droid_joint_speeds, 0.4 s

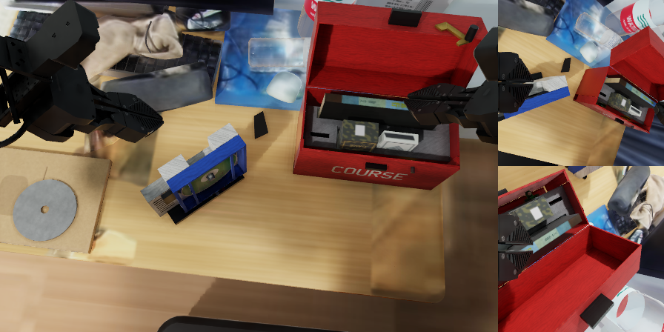R joints -34 -54 23 -123 -38 73 34, 507 -180 209, 40 48 -78, 82 -57 7, 7. L joints -50 81 -34 -130 59 64 -42, 399 215 273, 24 -51 -83, -91 -43 0, 2. Camera 155 49 835, 33 4 -94, 11 -99 0

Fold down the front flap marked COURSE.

[0.40, 0.59, -0.71, -0.21, -0.85, 0.67, -1.47, 0.96, 0.00, 0.00, 0.00, 0.00, 0.00, 0.00, 0.00, 0.99]
